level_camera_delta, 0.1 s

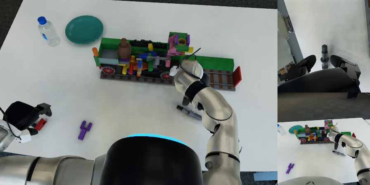R 172 656 288, -17 71 -68, 30 70 65, 33, tips -16 58 133, -16 99 130, -51 38 63. L -327 649 208, 12 99 10, 55 -15 82, 55, tips 8 47 128, 9 111 136, 43 37 57. Camera 699, 0 90 44, 100 0 0

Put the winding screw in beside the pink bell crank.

R500500500500500500506t500500500i500500500 L480494501503498504507t500501500i500499500m500500500
